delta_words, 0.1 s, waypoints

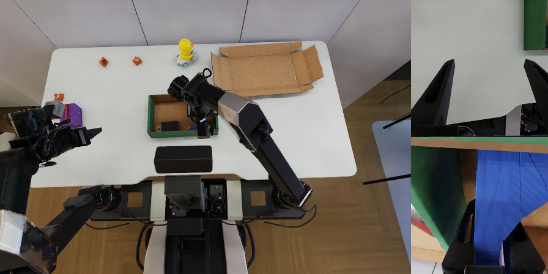R 0 784 349, 14 97 20, -99 14 -2, 24. L -356 647 230, 19 80 57, 97 -25 3, 71. Camera 820, 0 95 31, 100 0 0

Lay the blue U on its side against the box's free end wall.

R right 14 down 8 near 1 tipnear 2 tipright 3 close 3 L right 0 tipaway 0 open 1
